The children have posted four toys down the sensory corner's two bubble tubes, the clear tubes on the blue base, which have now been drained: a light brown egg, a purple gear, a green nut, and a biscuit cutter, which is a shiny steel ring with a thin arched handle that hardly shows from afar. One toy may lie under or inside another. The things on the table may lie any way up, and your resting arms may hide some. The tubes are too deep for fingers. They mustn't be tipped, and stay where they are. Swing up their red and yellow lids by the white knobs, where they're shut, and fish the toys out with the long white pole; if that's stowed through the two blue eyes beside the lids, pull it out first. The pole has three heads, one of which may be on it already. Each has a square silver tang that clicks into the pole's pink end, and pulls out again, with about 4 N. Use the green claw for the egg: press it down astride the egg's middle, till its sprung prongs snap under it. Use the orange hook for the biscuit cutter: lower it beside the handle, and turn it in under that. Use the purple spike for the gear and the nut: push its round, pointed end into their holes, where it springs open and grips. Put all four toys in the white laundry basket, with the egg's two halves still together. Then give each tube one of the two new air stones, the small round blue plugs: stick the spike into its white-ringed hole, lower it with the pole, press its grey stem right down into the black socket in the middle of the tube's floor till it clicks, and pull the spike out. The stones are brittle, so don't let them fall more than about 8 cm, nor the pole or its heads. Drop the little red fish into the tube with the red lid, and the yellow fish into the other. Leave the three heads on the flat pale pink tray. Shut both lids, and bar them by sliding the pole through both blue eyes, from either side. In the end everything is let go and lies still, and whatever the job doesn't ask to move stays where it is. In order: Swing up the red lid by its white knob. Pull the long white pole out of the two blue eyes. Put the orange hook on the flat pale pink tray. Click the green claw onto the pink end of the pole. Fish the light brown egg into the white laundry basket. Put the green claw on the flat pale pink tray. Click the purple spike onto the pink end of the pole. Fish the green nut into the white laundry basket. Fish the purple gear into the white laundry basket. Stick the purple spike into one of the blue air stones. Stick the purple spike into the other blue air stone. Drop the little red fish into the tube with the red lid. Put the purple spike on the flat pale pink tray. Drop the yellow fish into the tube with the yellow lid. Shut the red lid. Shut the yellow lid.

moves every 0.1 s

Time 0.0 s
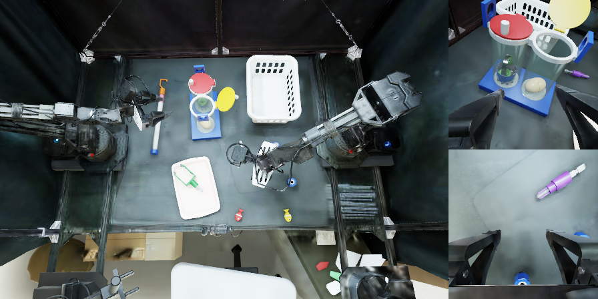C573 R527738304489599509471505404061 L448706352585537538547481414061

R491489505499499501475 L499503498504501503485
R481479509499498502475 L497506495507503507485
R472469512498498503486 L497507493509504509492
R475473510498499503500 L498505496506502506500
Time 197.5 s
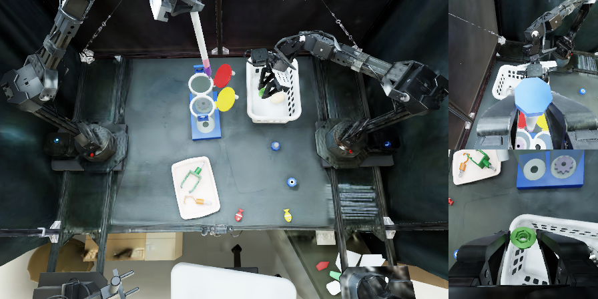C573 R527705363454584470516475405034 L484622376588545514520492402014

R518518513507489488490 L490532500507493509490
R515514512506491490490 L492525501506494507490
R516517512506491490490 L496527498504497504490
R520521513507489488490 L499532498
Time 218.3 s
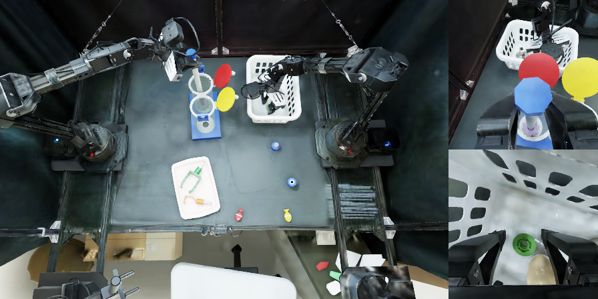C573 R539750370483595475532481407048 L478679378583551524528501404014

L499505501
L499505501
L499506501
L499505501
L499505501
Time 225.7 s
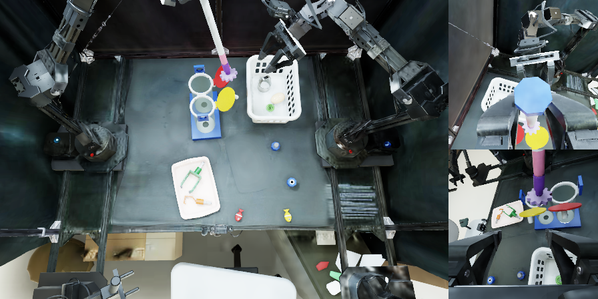C573 R523667366429559461517461410059 L490617380593535511520477405014

R498497503 L508497504494501493490
R498498503 L508500505495501493490
R498497503 L508501503495501493490
R498498504 L508500504494501492490
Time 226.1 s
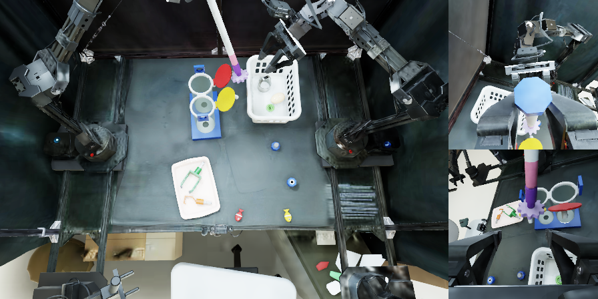C573 R523667366429559461517461410059 L493617382596528508517470406014

R498497503 L507497502494501492490
R498497503 L503496501496501494490
R498498503 L500496500499501497490
R498497503 L498497499
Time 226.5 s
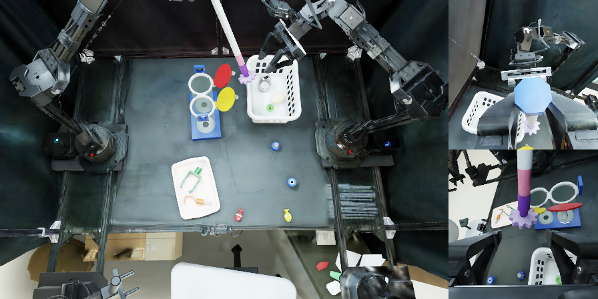C573 R523667366429559461517461410059 L495617383597522506514464408014

R498498503 L498497499
R498498503 L498497499
R498498504 L499497498
R498498503 L498498500
R498498503 L498497499
R499497503 L498497499
R499498504 L498498499
R498497504 L498497500
R498497503 L498497499
R498498503 L498497499
R498498503 L498496499
R498498503 L498497499
R499498503 L498497499
R498498502 L498497499
R498498503 L498497499
R498498503 L498497499
R498498502 L498497499
R498498503 L498497498
R498498503 L498497499
R498498503 L498496499
R498498503 L498496499
R498498503 L498497498
R499498503 L498497499
R498498503 L498497498
R499498503 L498496498
R498498503 L498496498
R490506497503508499500 L498496499
R481514490506515498500 L498496499
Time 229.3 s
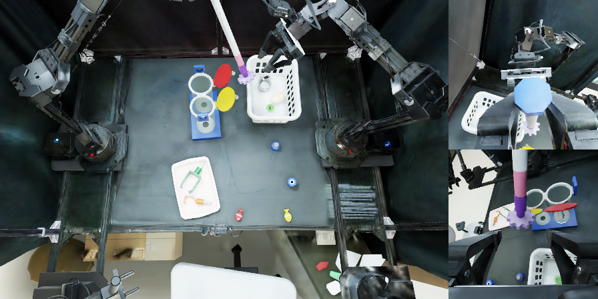C573 R521668366427560468510462408059 L495618383597522506514464408014

R478518487506512498500 L498496499
R478519488504507498500 L498497499
R481519494502504498500 L498497499
R482520496 L498497499
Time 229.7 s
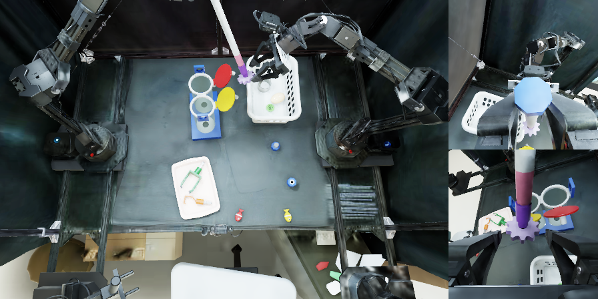C573 R515672362425562477502467405059 L495618383597522506514464408014

R482519495 L498497498
R482520495 L498497499
R488515497499500499460 L499497498
R493511499499500499460 L498497499
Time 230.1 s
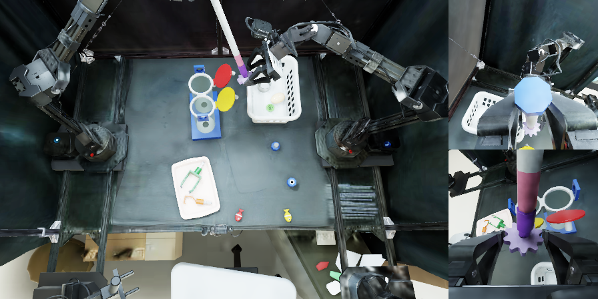C573 R510675360425562478502468405050 L495618383597522506513464408014

R497508501499500499460 L498497498
R497508500498499498460 L498497499
R497508500498499498460 L499497500
R500511498 L498497499
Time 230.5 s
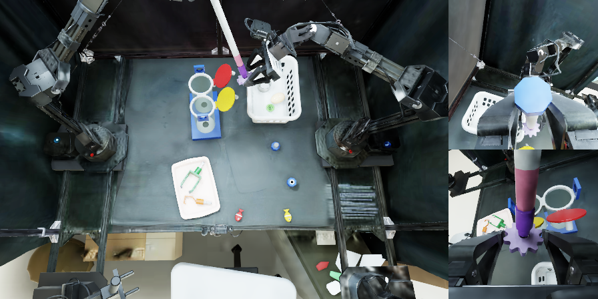C573 R510676360425562477501467406050 L495618383597522506513464408014

R502512496 L498496499
R504517494 L499496498
R505518493 L499496499
R503513494 L498496499
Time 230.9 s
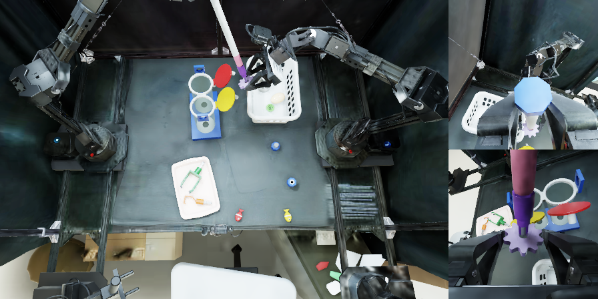C573 R512681359426563477501466406050 L495618383597522506513464408014

R502511495 L499496499
R503511495 L498496499
R503511495 L498496498
R502510495 L499496499
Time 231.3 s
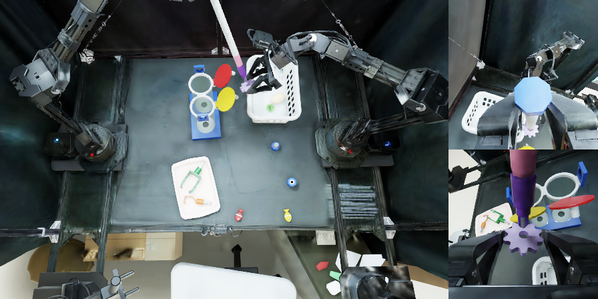C573 R513684358426563477501466406050 L495618383597522506513464408014

R501509496 L498496499
R501510496 L498497499
R501508496 L498497499
R501507496 L498497499
